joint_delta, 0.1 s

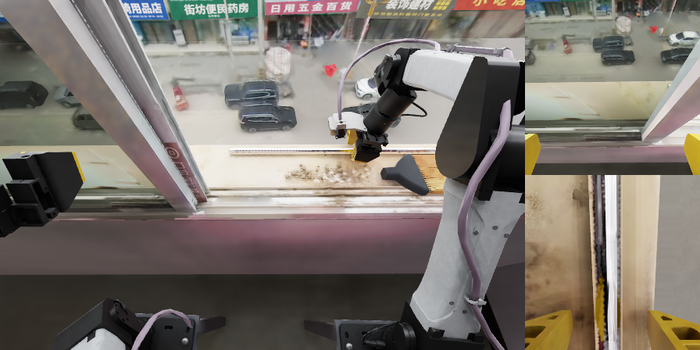R joints -4 135 104 -64 -13 -95, 426 -220 10, -8 24 -97, 100 2 -8, 47. L joints 41 39 65 -67 32 26, 187 277 317, 83 2 -56, 2 -100 0, 94. Camera 47 5 548, 48 2 -88, 2 -100 -1

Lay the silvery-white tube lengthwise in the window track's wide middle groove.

R501502493504500502499
